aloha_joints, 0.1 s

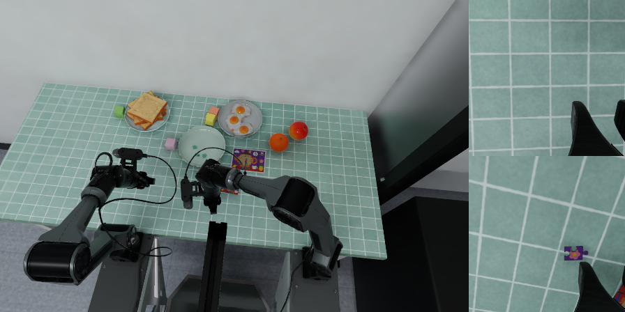R joints 65 116 -80 0 58 -39, 166 53 43, 1 2 -100, 97 23 1, 30. L joints 3 59 -23 -5 39 7, 194 300 81, 34 0 -94, -1 -100 0, 27. Camera -153 -37 979, 46 3 -89, 9 -100 2
[0.045, 1.037, -0.408, -0.096, 0.673, 0.127, 0.28, 1.129, 2.030, -1.404, -0.002, 1.016, -0.672, 0.30]

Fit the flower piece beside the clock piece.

[0.045, 1.037, -0.408, -0.096, 0.673, 0.127, 0.28, 1.150, 2.053, -1.378, -0.002, 0.982, -0.666, 0.31]
